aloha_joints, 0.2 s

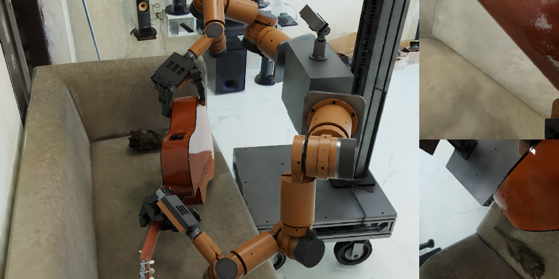R joints 22 74 148 91 31 -44 -78, 431 -29 363, -35 -9 -93, -94 3 35, 79, tips -104 -29 173, -135 -159 144, -92 -159 152, -37 -90 43, -19 -109 35. L joints -86 -82 -143 80 -135 -81 -36, 590 458 219, 74 -5 -67, 66 -9 74, 11, tips -95 82 141, -80 91 136, -54 105 135, -37 90 38, -18 109 35. Camera 501 1559 1279, -9 -82 -56, -99 11 0
[-1.503, -1.439, -2.488, 1.391, -2.349, -1.417, -0.625, 0.07, -0.095, 0.082, 0.141, -0.080, 0.091, 0.136, -0.054, 0.105, 0.135, -0.037, 0.090, 0.038, -0.018, 0.109, 0.035, 0.381, 1.286, 2.576, 1.589, 0.542, -0.764, -1.363, 0.53, -0.104, -0.029, 0.173, -0.135, -0.159, 0.144, -0.092, -0.159, 0.152, -0.037, -0.090, 0.043, -0.019, -0.109, 0.035]

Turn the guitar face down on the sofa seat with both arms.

[-1.512, -1.433, -2.476, 1.379, -2.359, -1.429, -0.637, 0.07, -0.091, 0.081, 0.141, -0.080, 0.091, 0.136, -0.054, 0.105, 0.135, -0.037, 0.090, 0.039, -0.019, 0.109, 0.034, 0.408, 1.265, 2.570, 1.477, 0.843, -0.589, -1.502, 0.61, -0.104, -0.038, 0.170, -0.142, -0.167, 0.142, -0.105, -0.175, 0.151, -0.037, -0.090, 0.043, -0.019, -0.109, 0.035]
